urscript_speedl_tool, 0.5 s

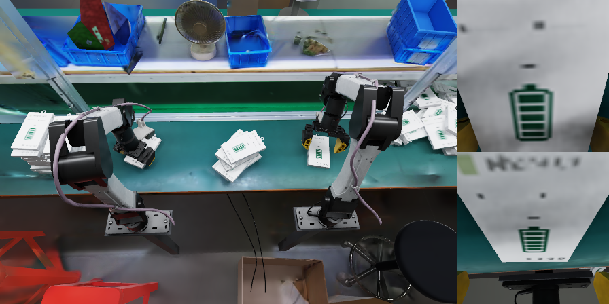R 353 792 445, -8 86 -50, 99 -1 -16, 94. L -316 829 422, 1 100 -3, 91 -2 -41, 78. Camera 843, 2 88 47, 100 -2 0

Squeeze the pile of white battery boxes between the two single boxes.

speedl(in_tool([0.005, 0.010, 0.013, -0.03, -0.03, -0.02]), a=5) # right
rq_move(0) # right
speedl(in_tool([0.002, -0.005, -0.008, 0.03, -0.22, 0.06]), a=5) # left
rq_move(0) # left
